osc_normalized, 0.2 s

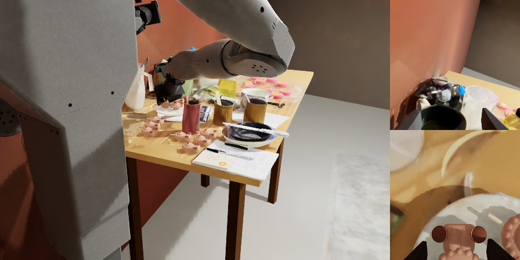R 519 198 56, 24 59 -77, 93 -37 0, 47. L 494 223 392, 87 49 8, 46 -86 20, 48. Camera -379 -664 475, 72 57 -40, 62 -78 1

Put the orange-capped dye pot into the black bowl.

[-0.005, -0.004, 0.007, 0.004, 0.001, -0.005, -0.05, 0.000, 0.000, 0.000, 0.000, 0.000, 0.000, -0.09]
